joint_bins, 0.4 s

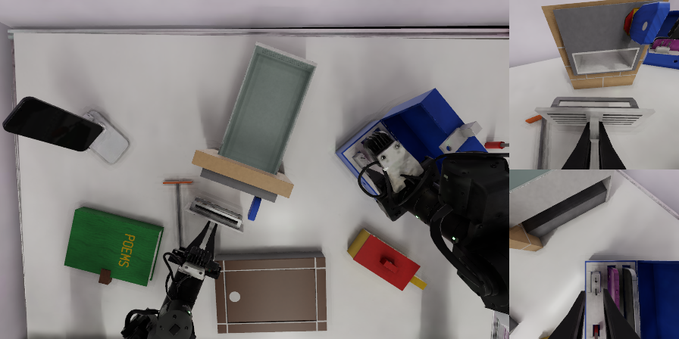R joints 18 126 104 -40 -11 -21, 501 -203 101, 37 33 -87, 66 -75 0, 25. L joints -45 118 40 57 -23 -5, 374 110 57, 87 -35 -34, -39 -92 -7, 10. Camera 537 8 599, -8 2 -100, 0 -100 -2

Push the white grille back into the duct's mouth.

128 128 128 128 128 128 64 131 148 166 116 130 132 0
